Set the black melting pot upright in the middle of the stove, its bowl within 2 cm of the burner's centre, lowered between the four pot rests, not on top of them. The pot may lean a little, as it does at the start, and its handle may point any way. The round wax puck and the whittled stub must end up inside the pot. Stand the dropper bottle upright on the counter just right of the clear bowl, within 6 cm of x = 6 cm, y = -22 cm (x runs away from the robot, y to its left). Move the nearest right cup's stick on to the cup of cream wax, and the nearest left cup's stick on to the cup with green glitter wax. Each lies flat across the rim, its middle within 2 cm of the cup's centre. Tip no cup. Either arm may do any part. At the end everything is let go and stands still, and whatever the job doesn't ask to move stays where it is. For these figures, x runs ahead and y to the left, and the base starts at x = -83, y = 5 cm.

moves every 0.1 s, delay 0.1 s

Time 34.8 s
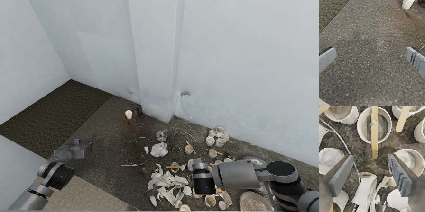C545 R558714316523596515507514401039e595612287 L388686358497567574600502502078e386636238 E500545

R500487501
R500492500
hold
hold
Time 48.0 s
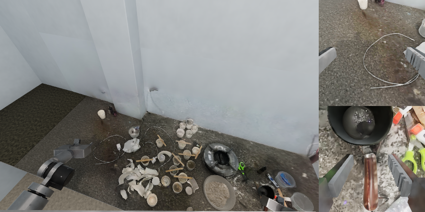C545 R648727284525589538584500446039e658602254 L387687352497567574600502502078e385637233 E500545

R499501498
R499501498
R498501498
R499501499
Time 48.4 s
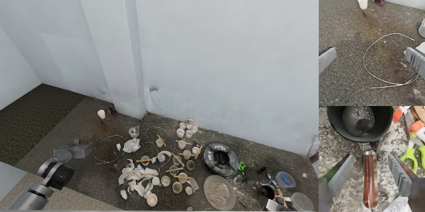C545 R648727283525589538584500446039e657603254 L387687352497567574600502502078e385637233 E500545

hold
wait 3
R500509500e495506501
R501524500500498500500e486516502
R499525500500497500500e485517501
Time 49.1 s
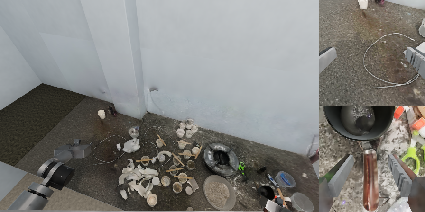C545 R648732283525589539584500446039e656605255 L387687352497567574600502502078e385637233 E500545

R498512500e492509500
R499503499
hold
hold
